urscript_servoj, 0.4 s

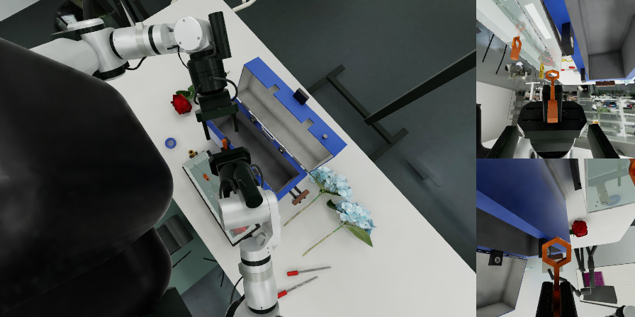R joints -32 -38 38 -128 -46 61 82, 268 33 255, 20 72 -66, -95 32 6, 5. L joints -42 49 -20 -103 103 84 -26, 286 75 306, -28 -75 -61, 95 -30 -7, 70. Camera 202 -124 894, 12 18 -98, 82 -58 0
servoj([-0.5625, -0.6568, 0.6586, -2.2344, -0.8110, 1.0572, 1.4388]) # right
rq_move(241) # right
servoj([-0.7406, 0.8536, -0.3479, -1.7993, 1.7926, 1.4706, -0.4484]) # left
rq_move(51) # left

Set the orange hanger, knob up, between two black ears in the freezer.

rq_move(255) # right
servoj([-0.7464, 0.8220, -0.3913, -1.8202, 1.7427, 1.4427, -0.4784]) # left
rq_move(156) # left
